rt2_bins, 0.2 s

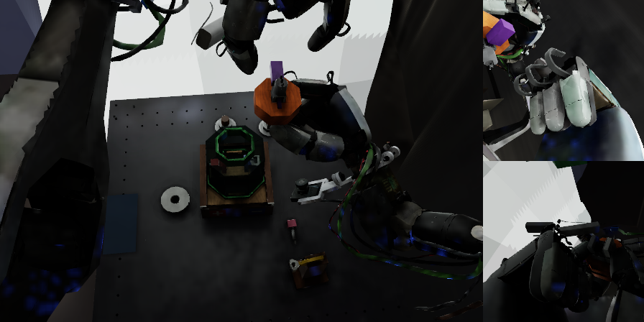R 487 -44 238, -4 60 80, -100 4 -9, 24, tips 40 95 66, 43 44 72, 23 74 2, 36 73 -13, 47 71 -29. L 505 -47 340, -47 -7 -88, 36 -92 -12, 71, tips 32 -121 79, 30 -24 83, 25 -73 17, 41 -70 5, 56 -67 -8. Camera 160 47 690, 50 -6 -86, -13 -99 0

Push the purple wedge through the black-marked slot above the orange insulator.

0 128 128 128 128 128 128 255 128 128 128 128 128 128 128 128 128 128 128 128 128 128 128 128 128 128 127 127 126 48 128 128 128 128 128 128 128 128 128 128 128 128 128 128 128
